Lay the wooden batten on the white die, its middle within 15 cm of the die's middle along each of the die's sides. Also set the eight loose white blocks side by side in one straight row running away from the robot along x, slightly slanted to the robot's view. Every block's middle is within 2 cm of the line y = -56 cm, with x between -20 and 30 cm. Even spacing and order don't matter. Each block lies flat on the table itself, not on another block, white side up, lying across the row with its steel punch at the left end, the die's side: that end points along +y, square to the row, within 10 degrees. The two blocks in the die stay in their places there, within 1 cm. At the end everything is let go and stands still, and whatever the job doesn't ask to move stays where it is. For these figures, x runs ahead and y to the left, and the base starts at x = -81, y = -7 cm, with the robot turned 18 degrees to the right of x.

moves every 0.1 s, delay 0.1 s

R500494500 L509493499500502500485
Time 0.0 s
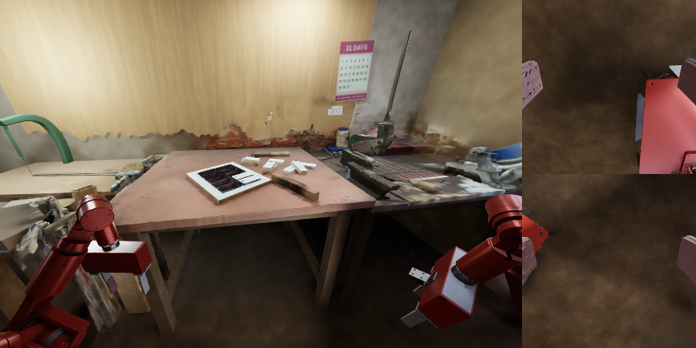C523 R601622319496598522579490560094e642599293 L400634338501600498600499497094e382607302 E500523

R501487500 L520488497500504500485
R501478501 L532479495501507500495
R500471501 L542471494501509499500e520479520
R500470501e499471512 L545469494501510499500e515470517
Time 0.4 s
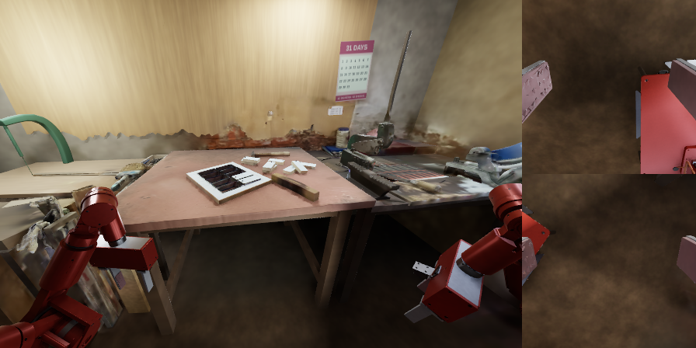C523 R601612319496598521579490560094e639593297 L414624336500600499599500486080e390601307 E500523

R500469501e499470506 L544469493500510500500
R502466501 L540467494500509500500
R501469501501500502500 L536467495501508500500e514461509
R501480500500501499500 L520480497500504500500e494469505
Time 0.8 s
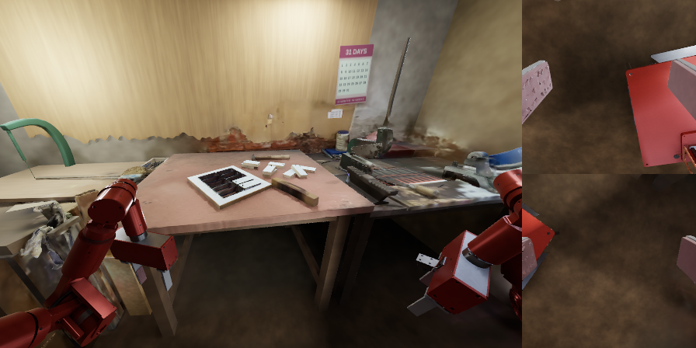C523 R601610320494597522577491563094e639593302 L428621330499600501598501478080e396599307 E500523

R500479500 L512479498500503499500
R500473501501500502500 L513471497500503499500
R501480500500501499500 L509481498e491470503
R501479500 L504481499e482466504
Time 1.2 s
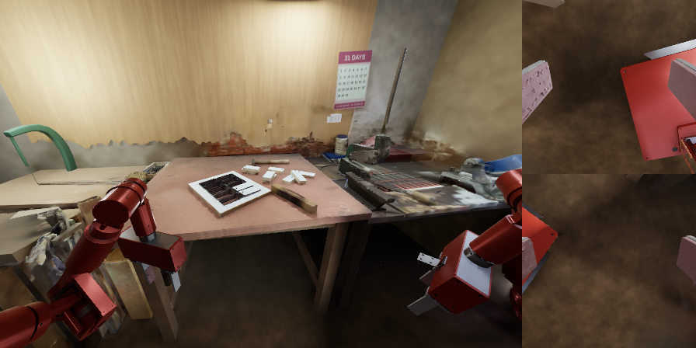C523 R601608321495597522578490562094e638590303 L433619334500600501596500473080e395593313 E500523

R501473501501500502500 L502471499
R501480500500501499500 L502479500
R500478500 L502480499e487468502
R501472501500500502500 L501472499e485459504
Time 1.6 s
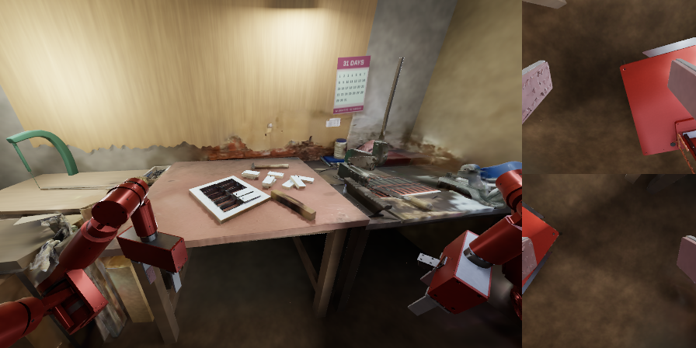C523 R598613316495597522579490561094e635595298 L429624328499600501596501473080e388595310 E500523

R501480500499501499500 L502480500
R501479500 L502480500
R501473501501500502500 L502471499
R500479500500500500500 L502479499e492471501
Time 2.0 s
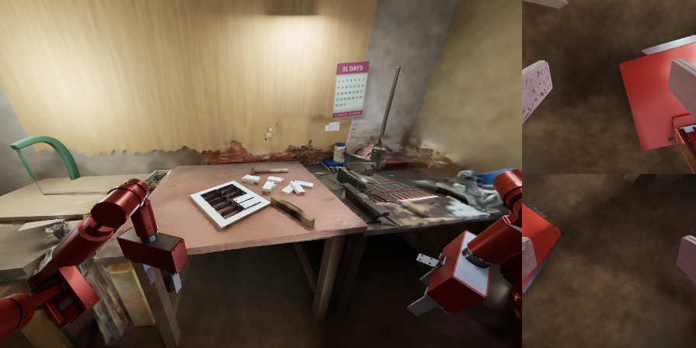C523 R601606318494597522579491561094e638588300 L432616332499600501596501473080e387584313 E500523

R500478500 L502480499e491470501
R502473500501501501500 L501472499
R501480500500501499500 L502480499
R500479500 L502480500
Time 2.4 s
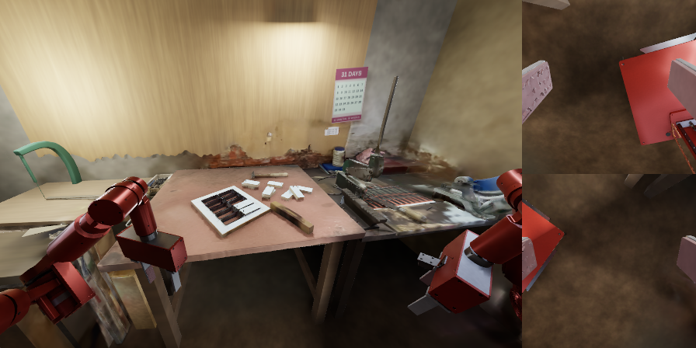C523 R600609318495597522579491561094e637591299 L431619332499600501596501473080e384585314 E500523

R501473501501501501500 L501471499
R501479501500501499500 L502480499
R501485500 L502487500e496481499
R501484500 L502485499e496479500
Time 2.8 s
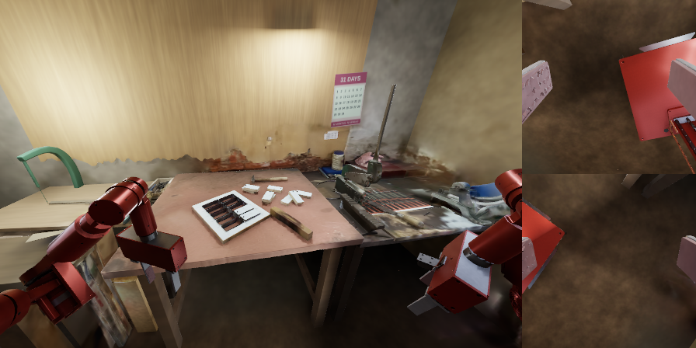C523 R603613321495598522578490561094e641595302 L435623333499600501596501474080e387589315 E500523

R501490500 L502490499
R501496500 L502496499
L502499499
L502500500
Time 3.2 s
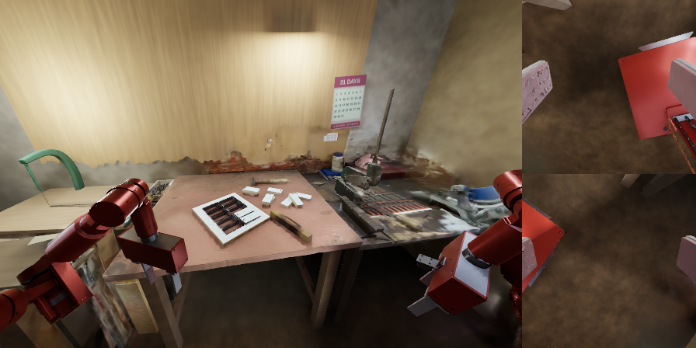C523 R600612318495598522579490561094e637594300 L431623331499600501596501473080e383587314 E500523

L502500500
L502500499
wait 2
B505500495
B510500489
B515500485
B517500484
B518499483
B518499483
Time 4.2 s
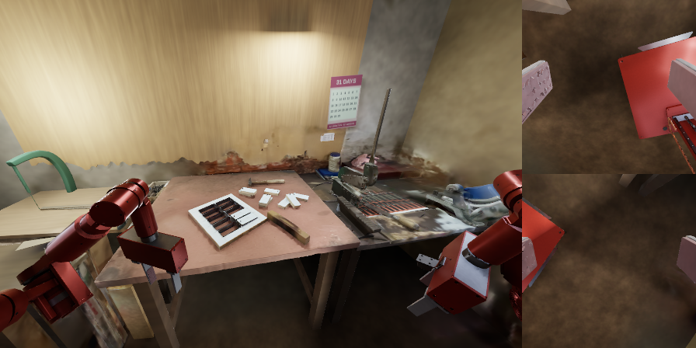C522 R601613322496598522579490561094e638595303 L432624335499600501596501473080e384588317 E500523

B518499482
B519499482
B519499482
B519499482
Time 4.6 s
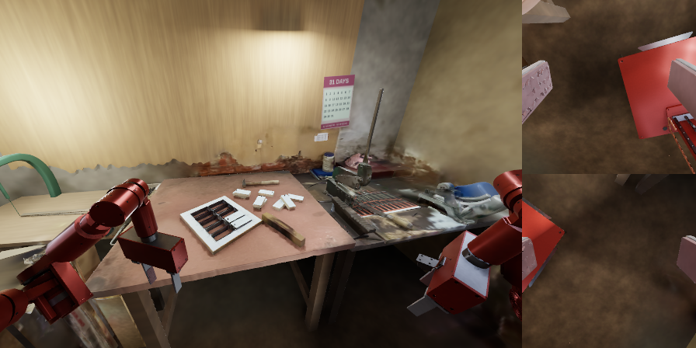C524 R603614316495598522578490561094e640596298 L434624328499600501597501474080e386589310 E500523

B518499483
B518499483
B518499482
B518499482
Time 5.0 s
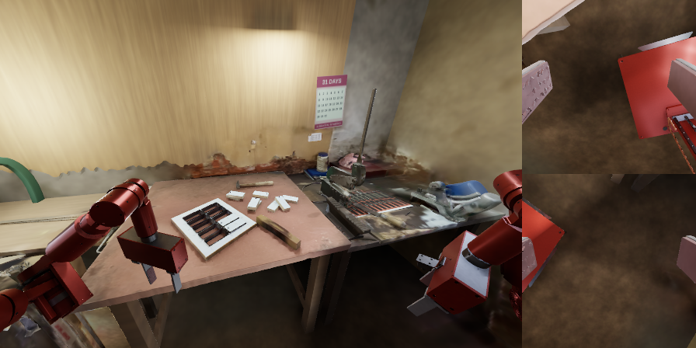C523 R600611320496598522579490560094e636593302 L431621335499600501596501472080e383586318 E500523

B519499482
B519499482
B519499483
B518499483
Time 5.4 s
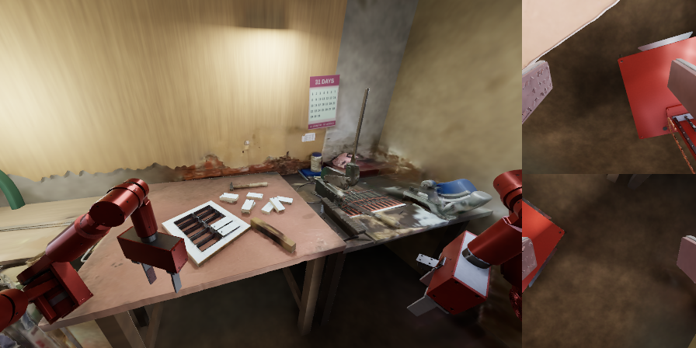C523 R600614319496598522579490560094e636595301 L431624334499600501596501472080e383589317 E500523

B518499483
B518499482
B518499482
B519499482
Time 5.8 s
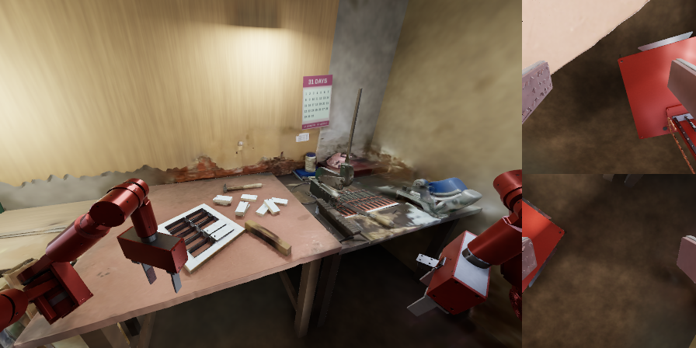C523 R603613315496598522579490561094e640594296 L434623328499600501596501473080e386588310 E500523

B519499483
B519499483
B519499483
B518499482
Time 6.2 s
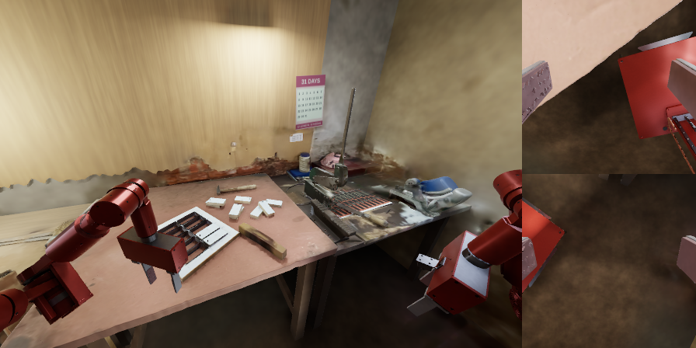C522 R600610320496598522580490559094e637592301 L432620336499600501596501471080e383585319 E500523

B518499482
B518499482
B518499482
B519499483
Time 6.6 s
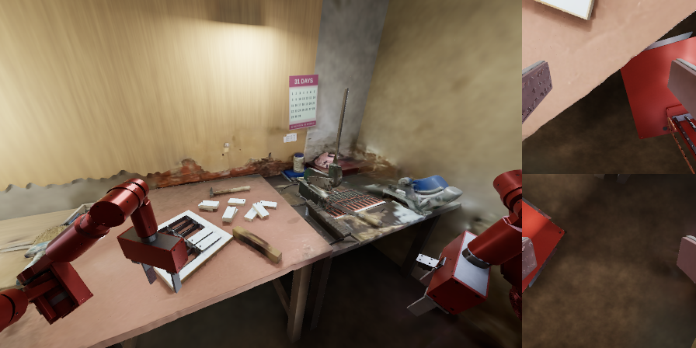C523 R599613321496598522579490560094e636595302 L431623334499600501596501473080e382588317 E500523

B519499483
B519499483
B519499482
B518499482
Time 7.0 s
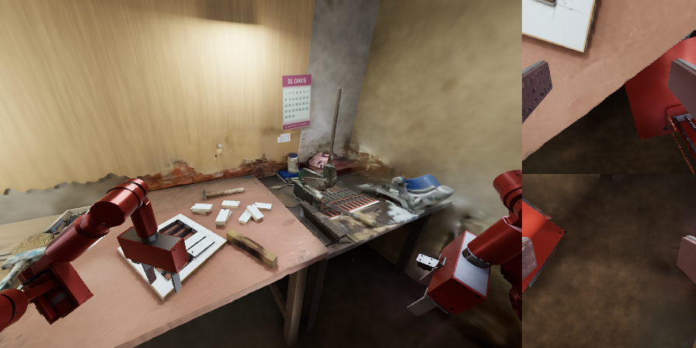C523 R599610316496598522580490559094e635592297 L430620333499600501596501471080e382585316 E500523

B518499482
B518499482
B518499483
B519499483
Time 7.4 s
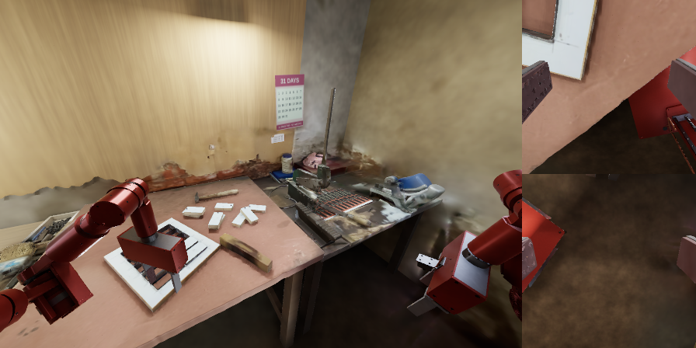C523 R600616323495598522578490561094e637598305 L431627334499600501597501474080e383591316 E500523

B519499483
B519499482
B519499482
B518499482
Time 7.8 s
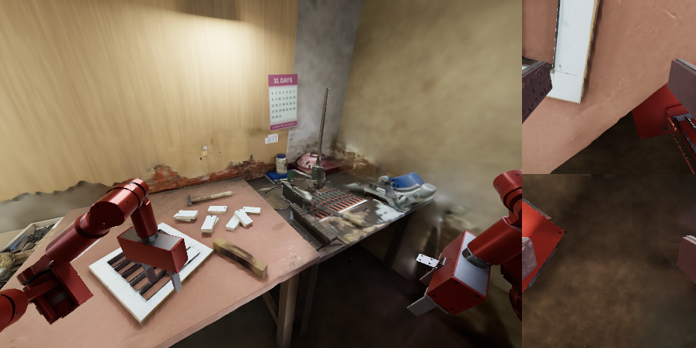C523 R601612318496598522579490560094e638594299 L432622333499600501596501472080e384587315 E500523

B518499482
B518499483
B518499483
B519499483
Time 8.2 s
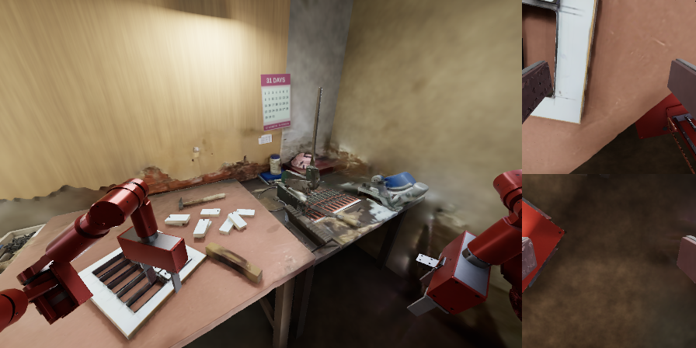C522 R600606318496598522580490560094e637588299 L431616334499600501596501472080e383581317 E500523

B519499482
B519499482
B519499482
B518499482
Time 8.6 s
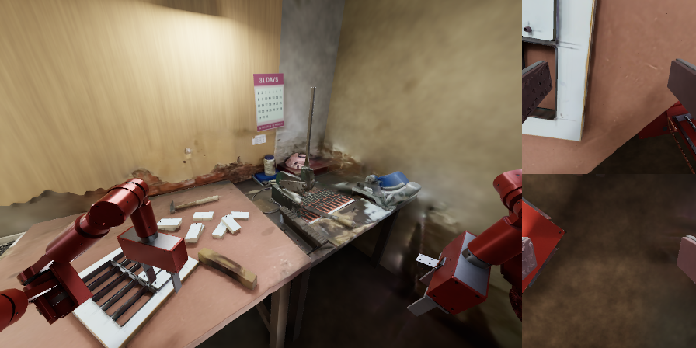C523 R603615320496598522579490560094e640597301 L435625335499600501596501472080e386590317 E500523

B518499483
B518499482
B519499483
B519499483
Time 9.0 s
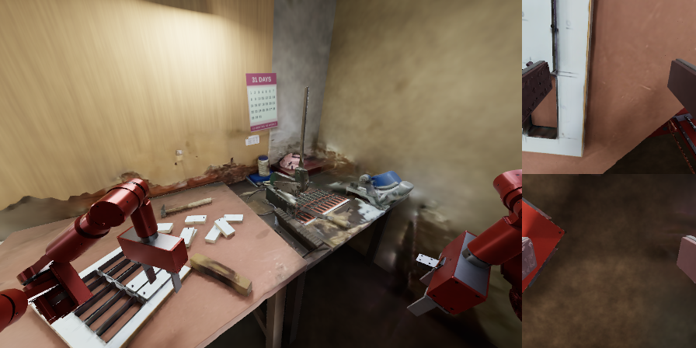C523 R601611319496598522580490560094e638593300 L433622334499600501596501472080e384586317 E500523

B519499482
B514500487
B508500492
hold
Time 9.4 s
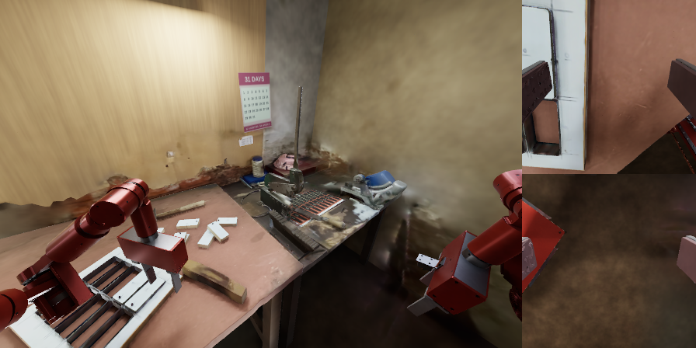C523 R600610317496598522579490560094e637592299 L432621332499600501596501473080e383585313 E500523

hold
hold
hold
E729622
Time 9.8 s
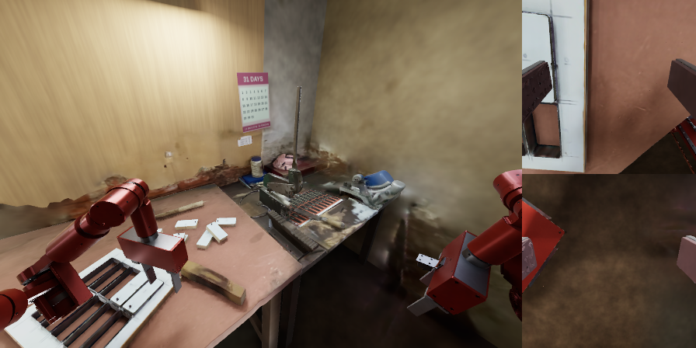C523 R602611321495598521578490562094e640593303 L434622333499600501597501474080e386586314 E509529

E729622
E683576
E614520
E542501
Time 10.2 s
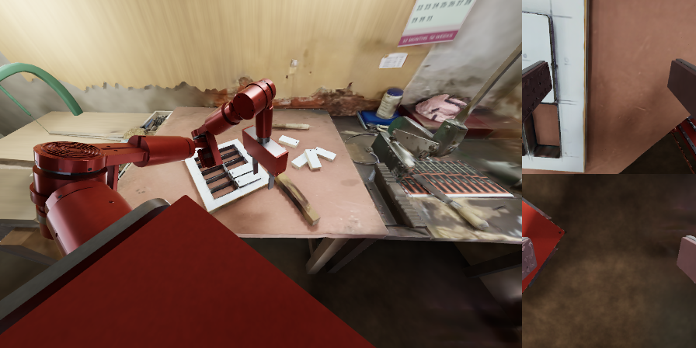C547 R628606241509598520600490501094e647587204 L501616353500600501561501421080e452581367 E539547

E507501
hold
hold
L507499497500504500500
L514498494500508500500
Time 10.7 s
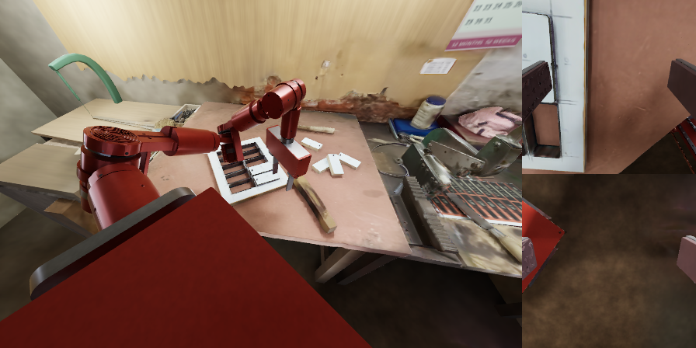C547 R627608216512598518599490486094e639590177 L519619346500600501546501411080e473582368 E546547

L521497491500523499500
L524498490501537498500
L524498490500540498500
L522497491500540498500e516500488
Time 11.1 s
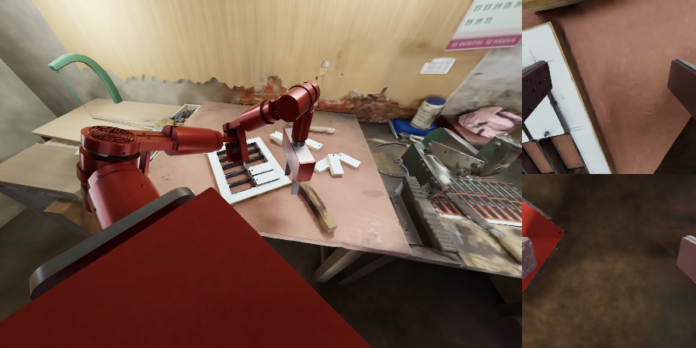C547 R627608216512598518599490486094e639590177 L530618342502600500492500400080e479580365 E546547

L521497491500539498500e516502486
L522498489499540498500
L522499490499540498500
L522498490499539498500
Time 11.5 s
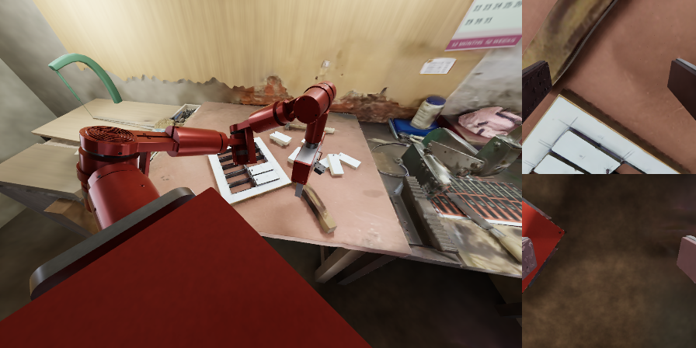C547 R627608216512598518599490486094e639590177 L538618338504600498441501419080e485579361 E546547

L522497490499540499500e518497484
L524497490498540499500e521497480
L521498489498525499500
L517498492500511500500
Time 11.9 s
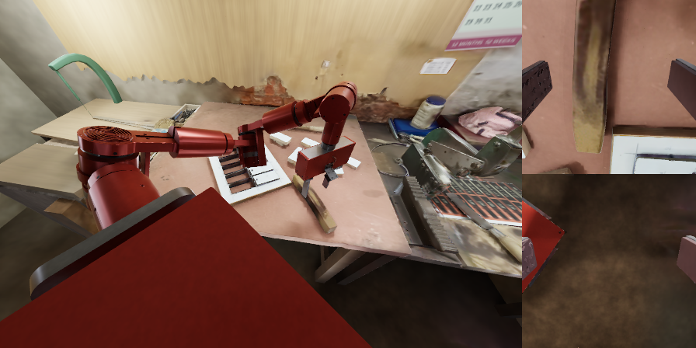C547 R627608216512598518599490486094e639590177 L547617334503600493408500460080e491576356 E546547

L509498497500505500500
L502499499e503502496
L501499499e502503497
hold
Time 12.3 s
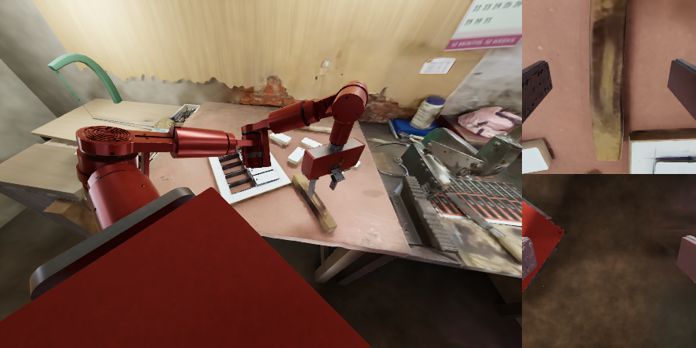C547 R627608216512598518599490486094e639590177 L550617333503600493407500464080e493575354 E546547

hold
hold
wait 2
L498507505501500501500
L497514510503500501500
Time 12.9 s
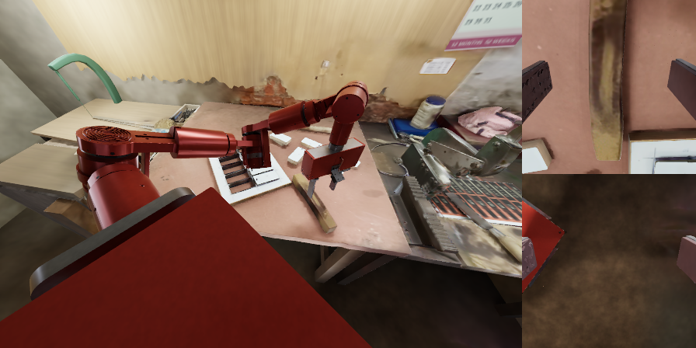C547 R627608216512598518599490486094e639590177 L550619334502600494406500465080e493577354 E546547

L496527514505501501500
L494539517506502502500
L496533511504501502500e495525494
L499522503e498522491
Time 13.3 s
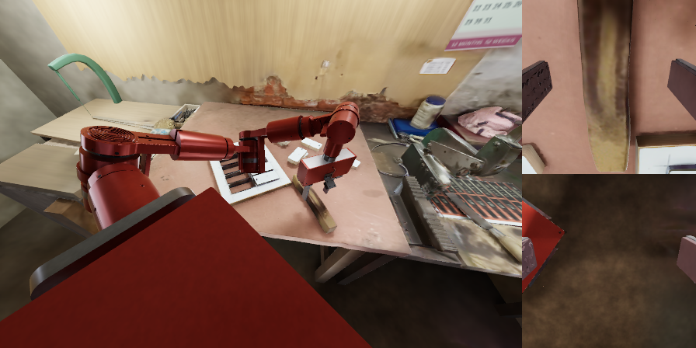C547 R627608216512598518599490486094e639590177 L548631340500600501406501466080e491582354 E546547

L500516500
L499514500
L500512500
L500511500
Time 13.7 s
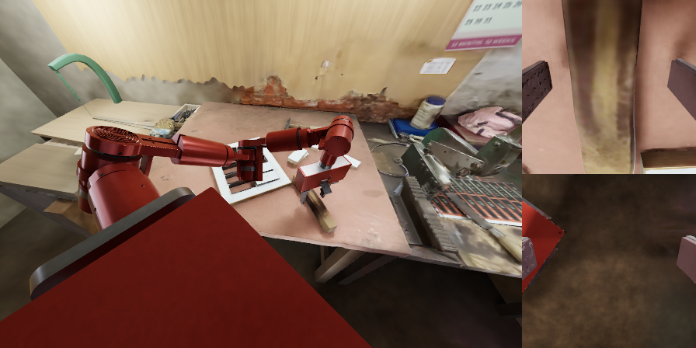C547 R627608216512598518599490486094e639590177 L548637339500600501406500467080e489588352 E546547

L500506500500500500460
L499502500500499500460e500505496
L500499500500500500460e501503496
L500499500500500500460
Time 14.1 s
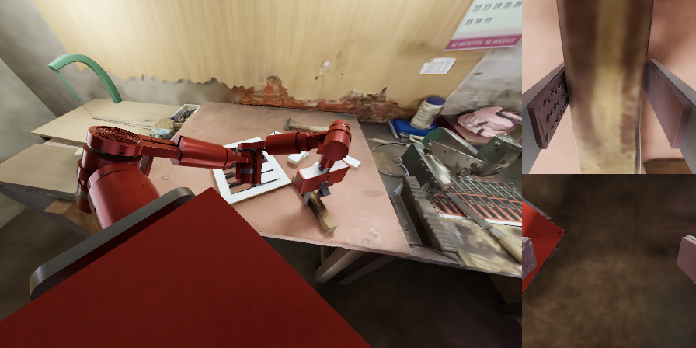C547 R627608216512598518599490486094e639590177 L548639339500600501406501466045e489590351 E546547

L500499500500500500460
L500500500500500500460
L500500500500500500460
hold
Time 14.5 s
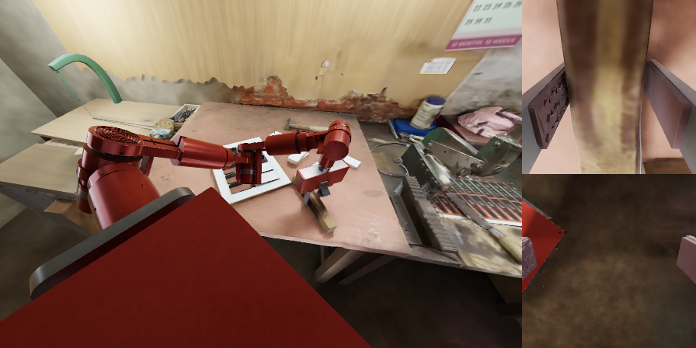C547 R627608216512598518599490486094e639590177 L548639339500600501406500466045e490589351 E546547

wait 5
L500491500
L500482500
L500468500
L500455500
L501464500
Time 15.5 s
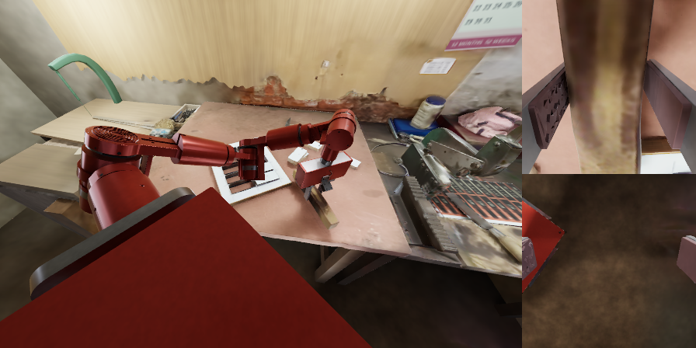C547 R627608216512598518599490486094e639590177 L548627340500600501406500466045e491585352 E546547

L501477500
L500488500
L500496500
hold
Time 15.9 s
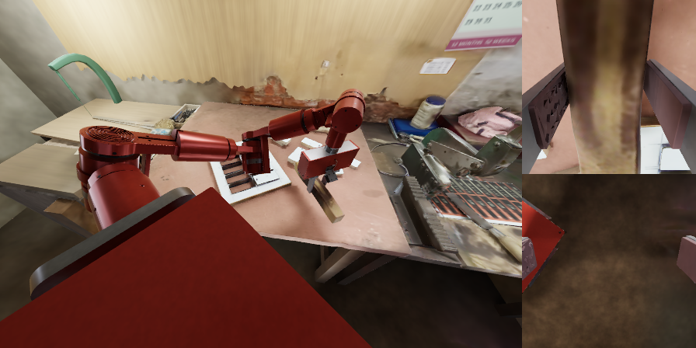C547 R627608216512598518599490486094e639590177 L548621339500600501406500466045e493580352 E546547

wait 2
L492499505
L485500510
L469499521500502500490
L454499530500503500490
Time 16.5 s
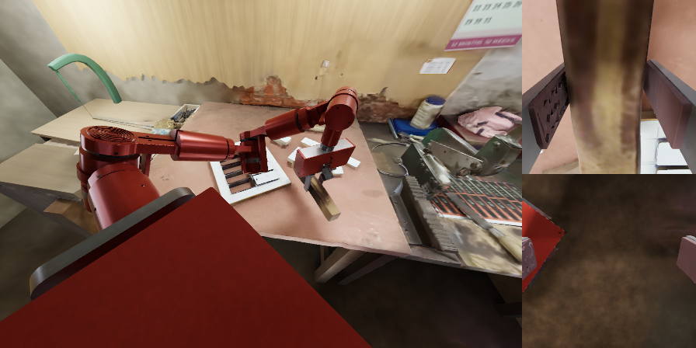C547 R627608216512598518598490486094e639590177 L541620343501600501405501468045e487582356 E546547

L446500536500505501490
L444500537500507501490
L444500537500506500490
L443500538500506500490
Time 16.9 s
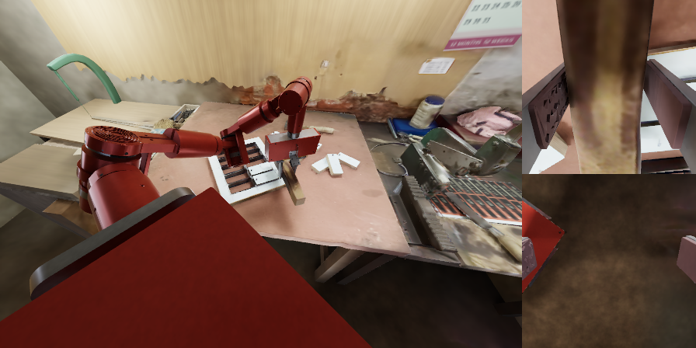C547 R627608216512598518599490486094e639590177 L518620359500600501403501476045e468586368 E546547

L442500538500507501490
L442500538500507501490e436492522
L443499538500506500490e433489518
L443499538500506500490
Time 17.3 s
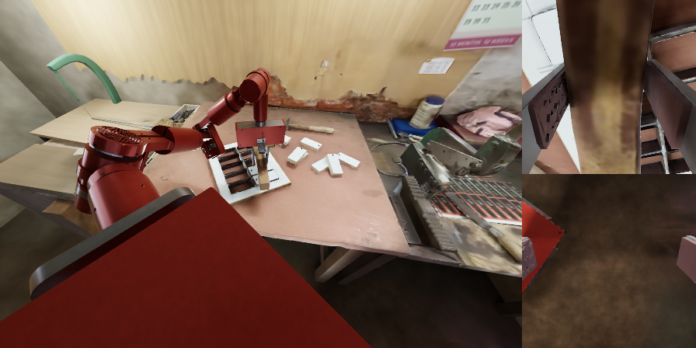C547 R627608216512598518599490486094e639590177 L493620375500600501401500488045e443586376 E546547

L442501538500505500490
L442504537500504501490
L460520525
L477535513
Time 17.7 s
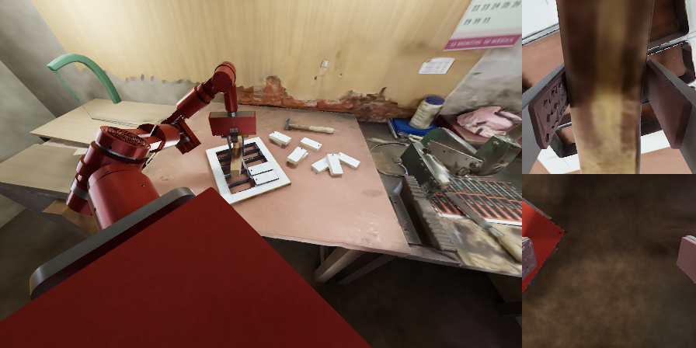C547 R627608217512598518599490486094e639590177 L471623390499600501400500493045e420584377 E546547

L489529505
L497518500
L500507500500500500521
L500501500500500500521
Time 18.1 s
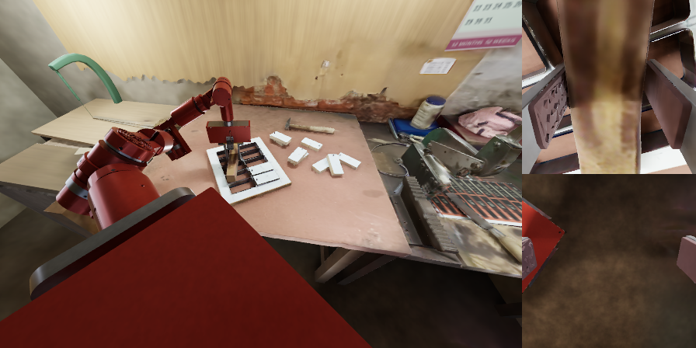C547 R627608216512598518599490486094e639590177 L469633391499600500400499494058e414588375 E546547

L500500500500500500515
hold
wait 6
L500491500
L500482500
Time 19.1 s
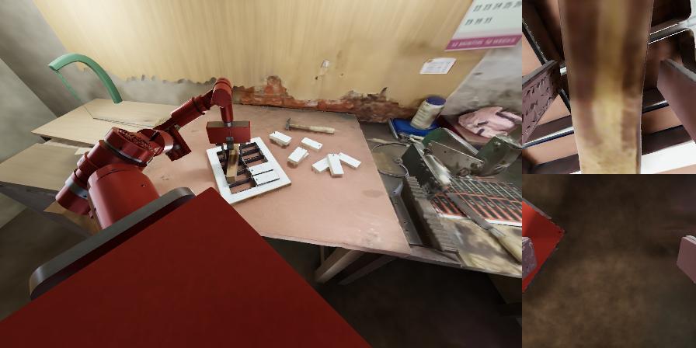C547 R627608216512598518599490486094e639590177 L469631391500600500400500494066e416586376 E546547

L508470504500495499500
L515459508500490499500
L525472514499475499508
L532490517497462499508
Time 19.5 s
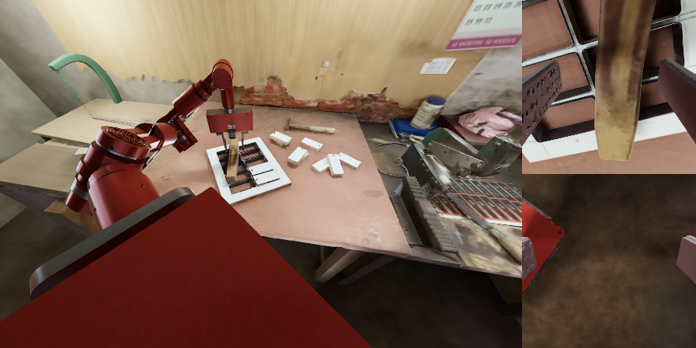C547 R627608216512598518599490486094e639590177 L476619395500600499406500465072e425581379 E546547

L534497517497459498500
L534500517498458498500
L533501518498459498500
L535500518498460497500
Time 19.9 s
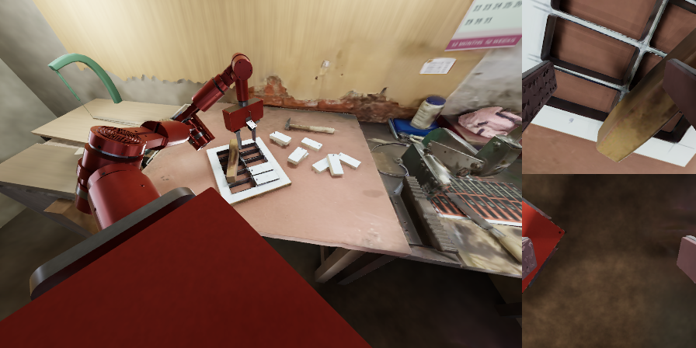C547 R627608216512598518599490486094e639590177 L488619402504600497440500420073e437580379 E546547

L528501514499475498500
L521500510500490499500
L510499504500496500500
L502499501
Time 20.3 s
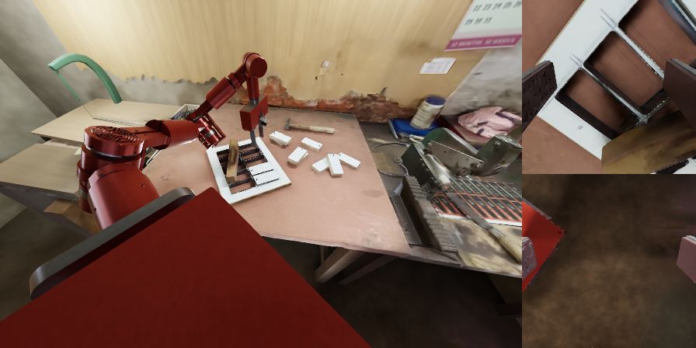C547 R627608216512598518599490486094e639590177 L498619407507600498461501408073e445579379 E546547

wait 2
B506501495
B510502489
B515503484
B517503482
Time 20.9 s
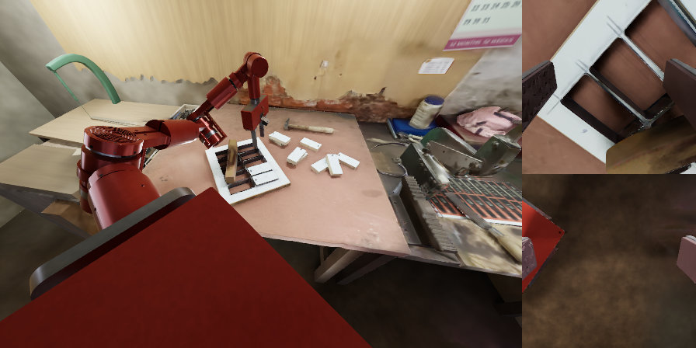C547 R627608216512598518598490485094e640590177 L500619408507600498461501408073e448579380 E546547

B518503481
B518503481
B518503481
B518503480
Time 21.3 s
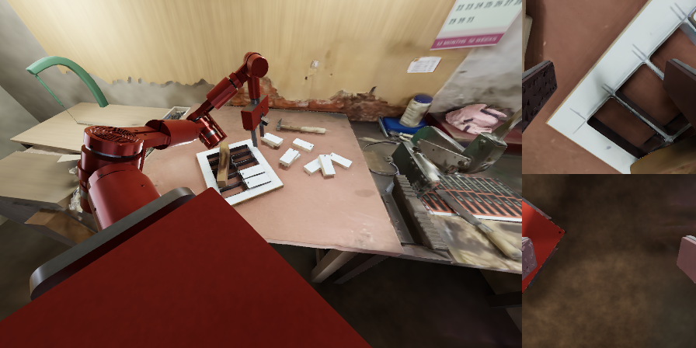C547 R629606219513598518598490485094e641588179 L502617411507600498460501408073e449577383 E546547

B518503480
B518503480
B518503481
B518503481
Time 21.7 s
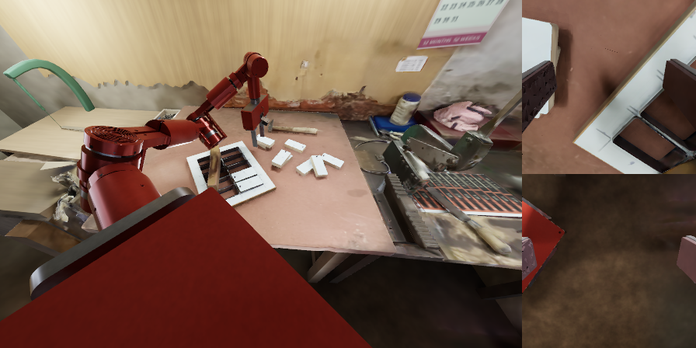C547 R628606219513598518598490485094e640587179 L501617410507600498461501408073e448577383 E546547

B517503481
B517503480
B517503480
B518503480
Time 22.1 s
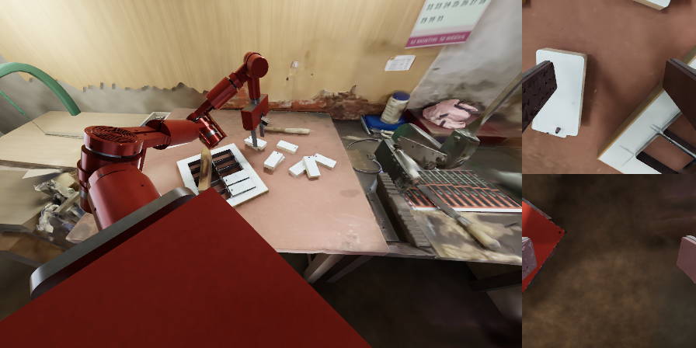C547 R627606221512598518599490486094e640588182 L497617411507600498462501408073e445577383 E546547

B518503480
B518503480
B518504481
B518504481
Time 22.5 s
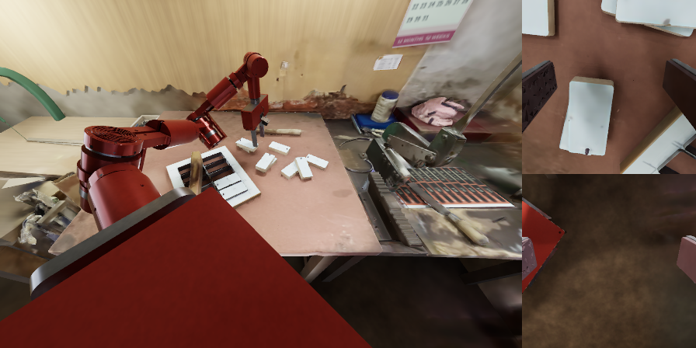C548 R627607217513598518598490485094e639589178 L499618409507600498461501408073e447578381 E546547

B518504481
B518503480
B518503480
B518503480
